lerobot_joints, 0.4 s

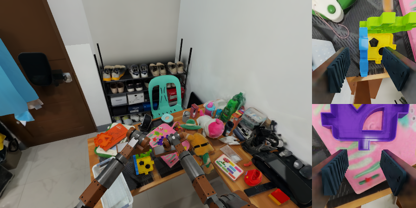R joints 130 -108 -100 -41 -23 67 13, 561 -97 71, 38 -13 -92, 16 -97 20, 43. L joints -106 -114 122 -76 20 95 -50, 499 108 144, 20 5 -98, 27 -96 0, 44. Torso joints 327. Base. Camera 58 -1 920, 75 -2 -66, -1 -100 1
{"right_j1.pos": 130.4, "right_j2.pos": -108.3, "right_j3.pos": -99.9, "right_j4.pos": -41.3, "right_j5.pos": -23.1, "right_j6.pos": 66.7, "right_j7.pos": 12.6, "right_grip.pos": 48, "left_j1.pos": -105.6, "left_j2.pos": -114.1, "left_j3.pos": 122.4, "left_j4.pos": -76.0, "left_j5.pos": 20.4, "left_j6.pos": 94.6, "left_j7.pos": -49.9, "left_grip.pos": 50, "t1.pos": 327.0, "forward.pos": 0.0, "left.pos": 0.0, "turn_left.pos": 0.0}

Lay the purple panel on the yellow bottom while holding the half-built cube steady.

{"right_j1.pos": 133.3, "right_j2.pos": -108.0, "right_j3.pos": -99.5, "right_j4.pos": -34.0, "right_j5.pos": -23.1, "right_j6.pos": 62.4, "right_j7.pos": 14.4, "right_grip.pos": 46, "left_j1.pos": -106.7, "left_j2.pos": -112.0, "left_j3.pos": 123.1, "left_j4.pos": -69.7, "left_j5.pos": 17.5, "left_j6.pos": 88.7, "left_j7.pos": -52.7, "left_grip.pos": 48, "t1.pos": 327.0, "forward.pos": -0.1, "left.pos": 0.0, "turn_left.pos": 0.0}
